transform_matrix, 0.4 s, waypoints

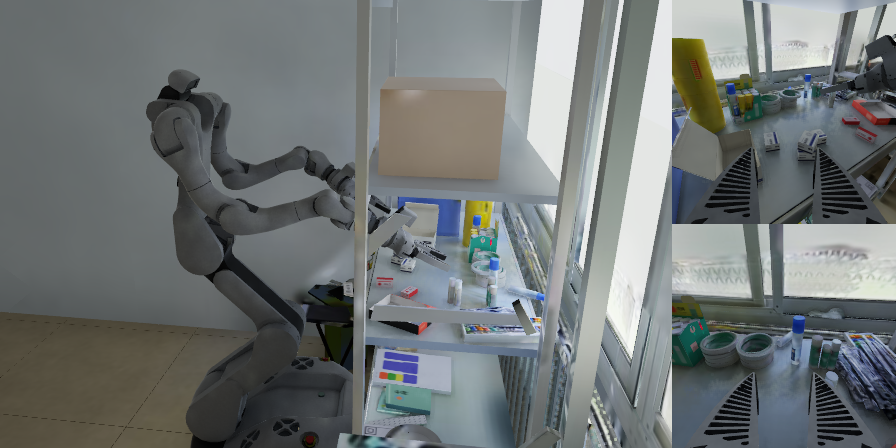R 559 -180 105, 88 7 -47, 7 -100 0, 70. L 359 163 137, 76 -51 -41, -56 -83 0, 78. Base. Camera 383 -1850 828, -9 94 -34, 100 9 0
right matrix: 0.467 0.073 0.881 0.559 0.033 -0.997 0.065 -0.180 0.884 -0.002 -0.468 0.105; gripper: 0.070
left matrix: 0.340 -0.558 0.757 0.359 -0.231 -0.830 -0.508 0.163 0.912 -0.002 -0.411 0.137; gripper: 0.078
base: 0.000 0.000 0.000

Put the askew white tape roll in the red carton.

right matrix: 0.468 0.072 0.881 0.559 0.032 -0.997 0.065 -0.180 0.883 -0.002 -0.469 0.105
left matrix: 0.340 -0.558 0.757 0.359 -0.232 -0.830 -0.507 0.163 0.911 -0.003 -0.411 0.137; gripper: 0.080
base: 0.018 0.007 0.000
